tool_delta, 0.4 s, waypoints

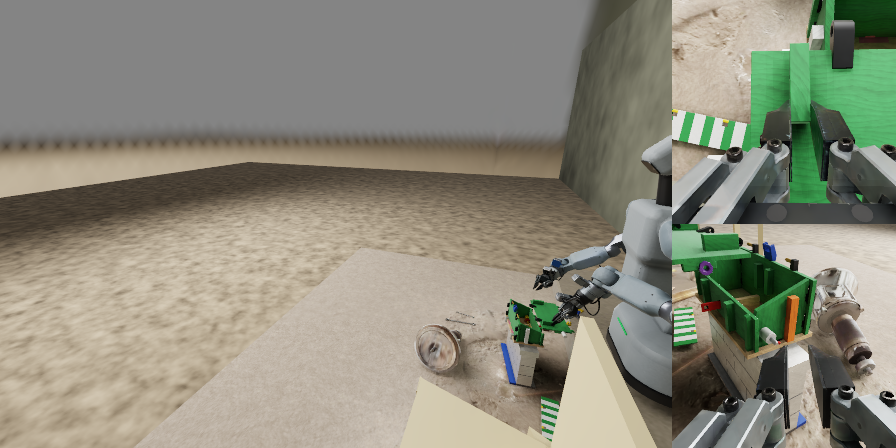R 1132 888 1740, -79 23 -56, -60 -13 79, 15. L 984 859 1347, -51 84 17, 30 -1 95, 12. Camera 1219, 0 28 96, 100 0 0

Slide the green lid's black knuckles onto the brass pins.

R500500500500500500501 L534516525501505501488
